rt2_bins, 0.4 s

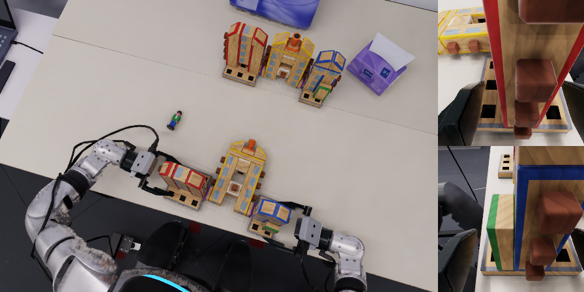R 243 -113 47, -7 94 -32, 100 8 1, 82. L 232 141 50, 7 -94 -35, -100 -8 0, 67. Camera 137 -22 857, 26 12 -96, 43 -90 0

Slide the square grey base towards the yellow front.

0 127 100 137 128 129 86 1 122 155 137 129 128 171 46
